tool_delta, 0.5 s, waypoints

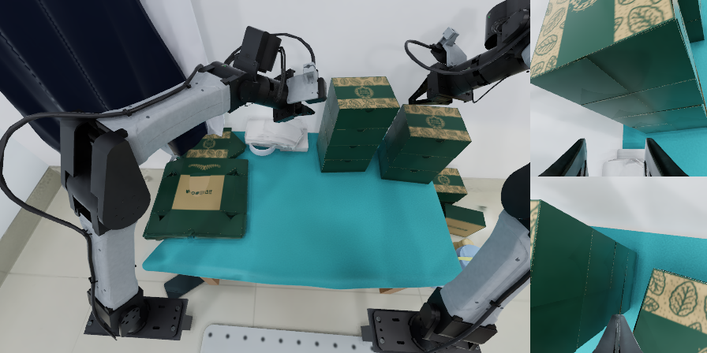R 342 386 467, -37 82 43, 93 34 16, 0. L 96 395 468, 78 53 32, 2 50 -86, 36. Camera 623, -2 83 55, 100 3 0

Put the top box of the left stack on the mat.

R512492500503503497500 L512494512500503502499
